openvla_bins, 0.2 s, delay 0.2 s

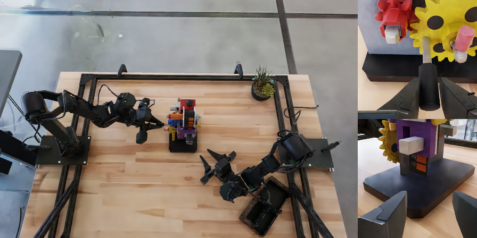R 107 144 1004, -63 -65 42, 77 -58 25, 35. L -83 23 1047, 87 22 45, -1 91 -42, 14. Camera 1030, 0 -41 -91

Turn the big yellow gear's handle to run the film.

128 128 128 128 128 128 113 128 127 120 128 128 128 0
